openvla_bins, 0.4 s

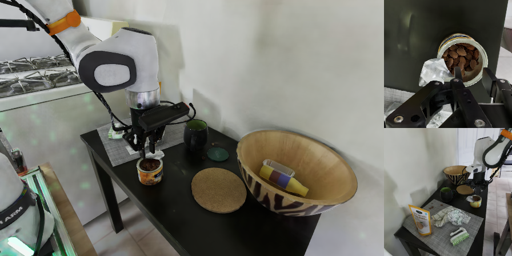R -141 76 602, -6 85 52, -69 34 -64, 32. Camera 503, 4 -85 -53

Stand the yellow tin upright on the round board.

118 141 125 127 128 128 92
